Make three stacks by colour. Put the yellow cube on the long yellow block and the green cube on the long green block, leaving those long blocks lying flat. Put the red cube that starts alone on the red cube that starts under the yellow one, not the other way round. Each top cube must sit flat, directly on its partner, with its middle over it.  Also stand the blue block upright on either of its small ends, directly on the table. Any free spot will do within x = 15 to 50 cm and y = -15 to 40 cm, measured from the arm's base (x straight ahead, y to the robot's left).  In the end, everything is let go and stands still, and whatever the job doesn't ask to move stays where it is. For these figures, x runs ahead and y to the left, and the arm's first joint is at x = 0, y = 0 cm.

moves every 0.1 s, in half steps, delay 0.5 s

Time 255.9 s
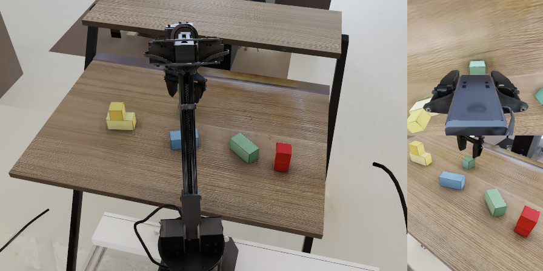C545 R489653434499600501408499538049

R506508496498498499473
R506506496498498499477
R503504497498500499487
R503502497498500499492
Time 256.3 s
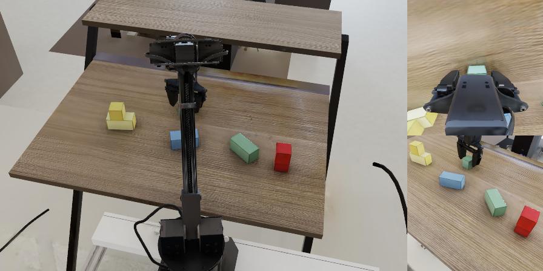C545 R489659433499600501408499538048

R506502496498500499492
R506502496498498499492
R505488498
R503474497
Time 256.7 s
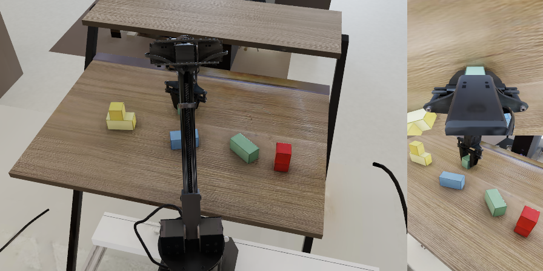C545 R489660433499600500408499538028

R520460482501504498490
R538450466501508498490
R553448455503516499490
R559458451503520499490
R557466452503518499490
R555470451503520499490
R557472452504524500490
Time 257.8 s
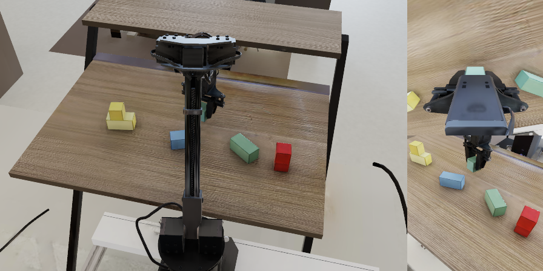C545 R500652420500600497412501548028

R538488470503522499490
R534492471503522499490
R531494472503522499490
R521492485504516500490
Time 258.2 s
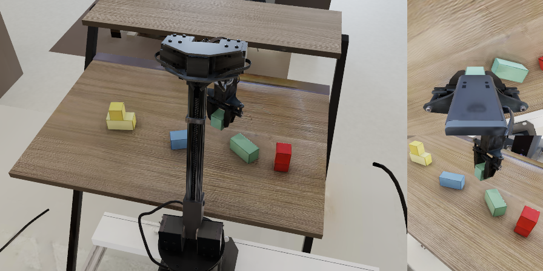C545 R510650410499600497420501561028

R518496488504512500490
R515500489503512499490
R516502487503512499490
R513500490503510499490
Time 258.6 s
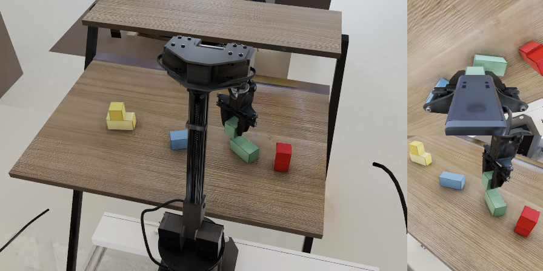C545 R516649404499600497429502571028

R510498491502508501490
R508502497
R506506500
R502508501
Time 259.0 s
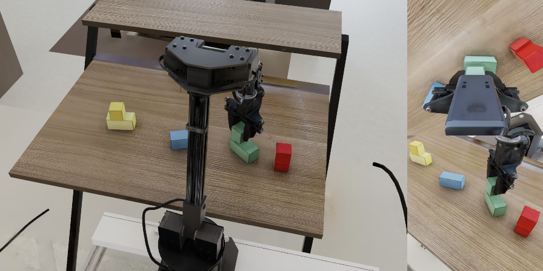C545 R519650401499600498435501576028

R502504501
hold
hold
hold
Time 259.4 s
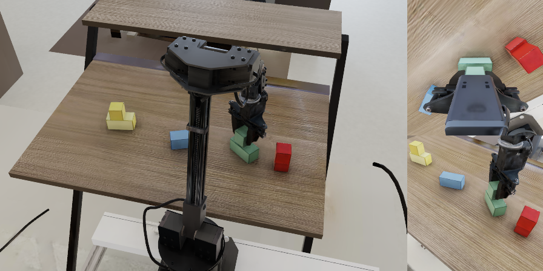C545 R521651400499600498437501578028

R503504499500502500507
R503506499
R501504498500500500522
R501502498500500500522
R500484500500502500514
R502468501
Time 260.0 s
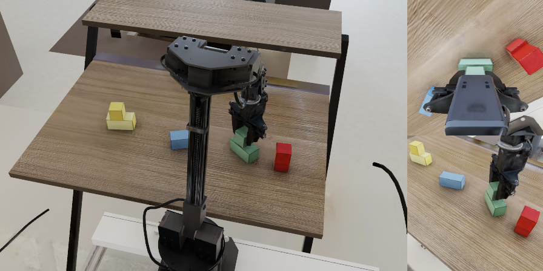C545 R521651400500600499437500578028

R482452506500506506500
R464442509497512514500
R446448521496518520500
R434464523494520526500
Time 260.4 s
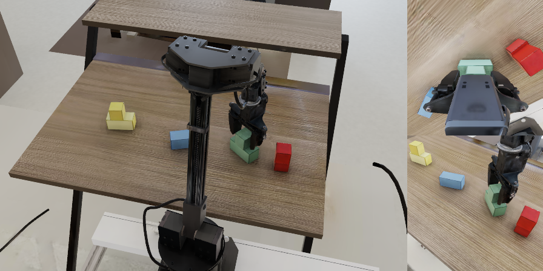C545 R521652400500600499437500578049

R433478522493520527500
R435484521491520527500
R439494518489520528500
R441498517488520530500
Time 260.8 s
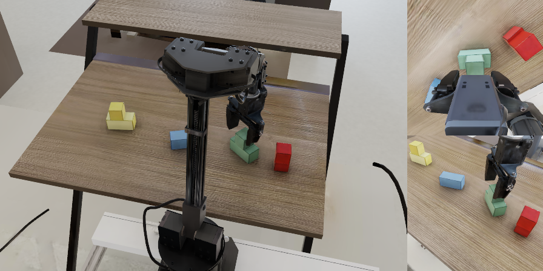C545 R517646399493600494444501583049

R447502513488520530500
R452506513489520528500
R459512511489520528500
R466512510489518528500
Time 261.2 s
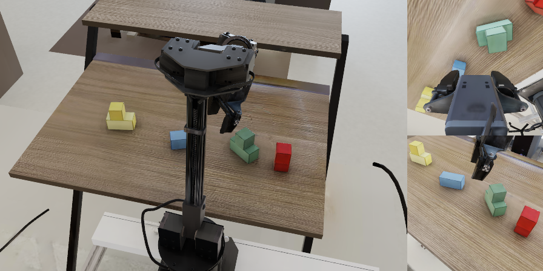C545 R505642402473596492459496591049

R479508504492510518500
R487510501492510514500
R488512502494510515500
R490514503494510515500
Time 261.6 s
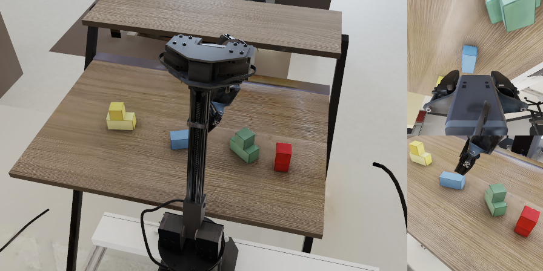C545 R496644405453588491474496597049

R493510501495508511500
R498510499497504507500
R500512500
R498514499
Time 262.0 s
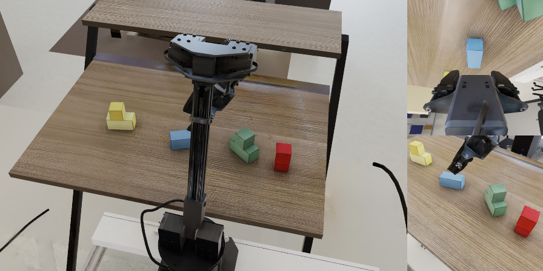C545 R492646406442581492482498598049

R498510499
hold
hold
hold
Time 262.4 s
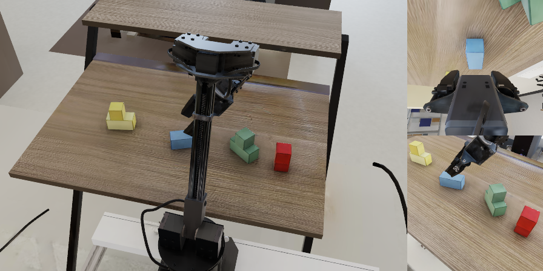C545 R490648407437577491487500599049

hold
hold
hold
R500512500
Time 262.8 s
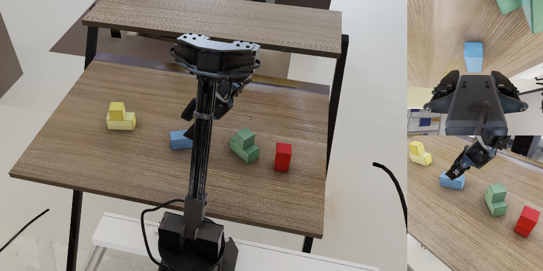C545 R490650406437577490486501599049

R502526501501498498500
R501532498
R499534497
R498528499
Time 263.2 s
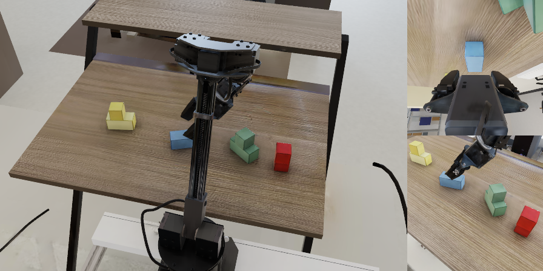C545 R490650406436577491486500599049

R498524499
R498516499499498502492
R498510499500500500492
R498504499500500500473
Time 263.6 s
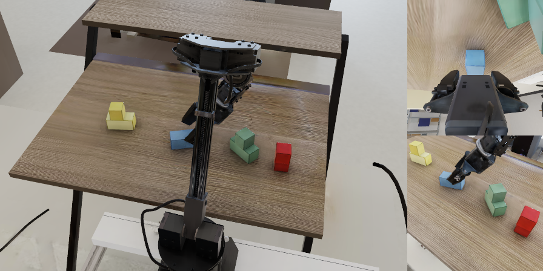C545 R491654407437577491486500599049

R498500499500500500477
R498500499500500500487
R497500501500500500491
R498500499500500500491
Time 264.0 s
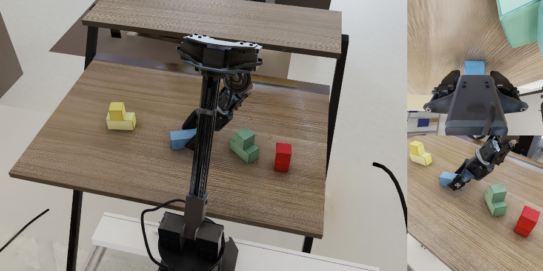C545 R490659406437577491485500599045

R499498502500500500491
R499488502
R498476499
R500474500502500490490
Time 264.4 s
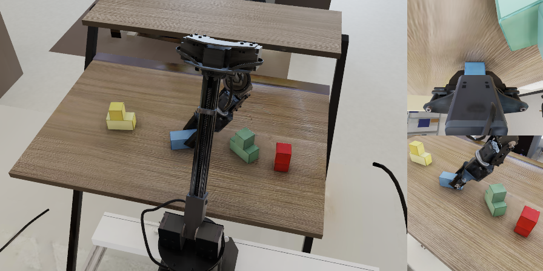C545 R490659406437577491486500599029

R499474502502502479490
R500478500502502468490
R497482501503500462490
R493484501503500460490
R493484501503500460490
R491484501503500460490
R490484503503498460490
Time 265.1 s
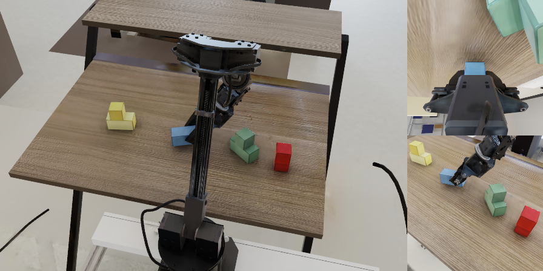C545 R491656407443582493490502600029

R491486501503498460490
R490486503505500461490
R490484503505500461490
R490484503505498461490
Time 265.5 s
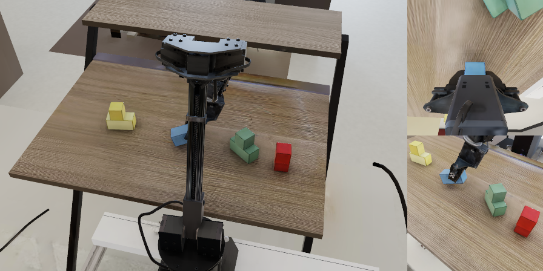C545 R492654406466594494494505600029

R490486503503500462490
R490486504503500462490
R490486503501500461490
R491486505503500460490
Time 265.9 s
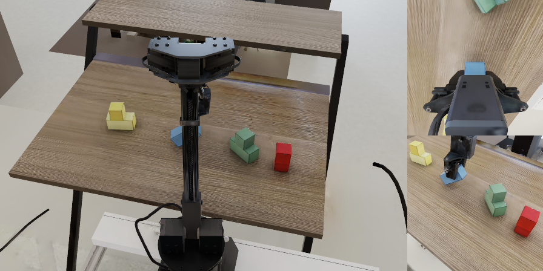C545 R491653406493600494499506600029

R491488507503500460490
R491490507502500460490
R491490507503500460490
R491490507503500460490
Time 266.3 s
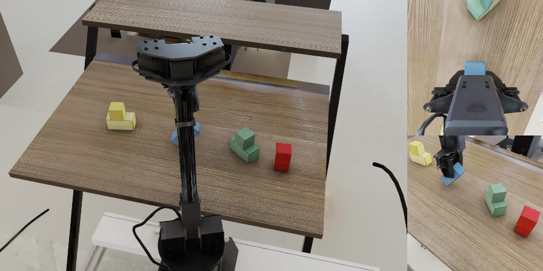C545 R491652405519598494503505600029

R489490506503502460490
R489492506503502460490
R490494509503500462490
R490498509503500467490
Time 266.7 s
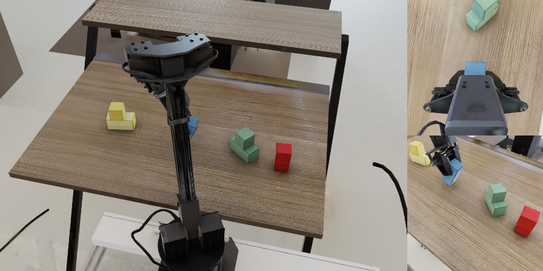C545 R491650405545589494507503600029

R492504508504500480490
R493508506503498493490
R495506507
R494502508
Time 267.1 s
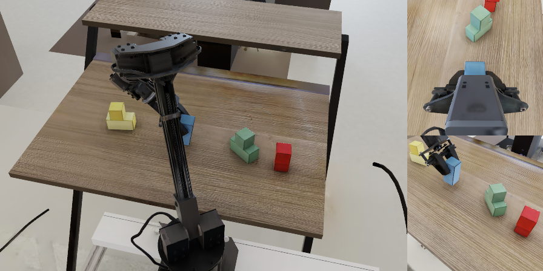C545 R490649405567574492510501599029

R497496507
R497494507
R496494509505498498490
R497494507
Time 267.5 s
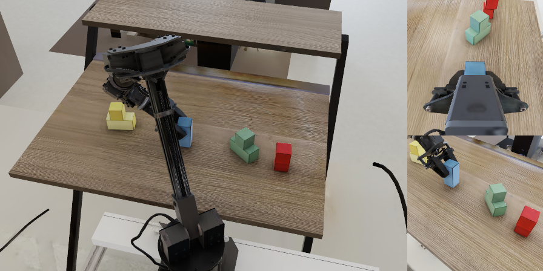C545 R490651405574566491511501599029

R495494507
R496496505
R496498505
R498498504
hold
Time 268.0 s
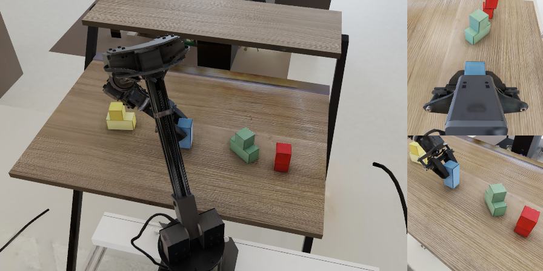C545 R490651405575566491511501599029

hold
hold
R500506500500502500507
R500510500
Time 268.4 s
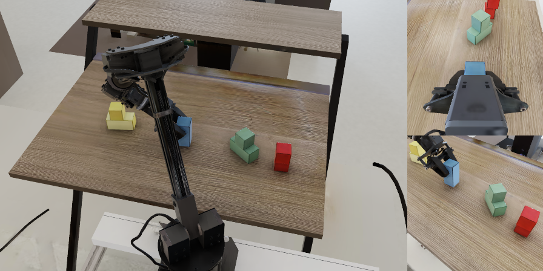C545 R489651406575566492511500599029

R501510498498500499522
R501504498500500500522
R496488500500500500514
R491474501
R482450501
R478432500
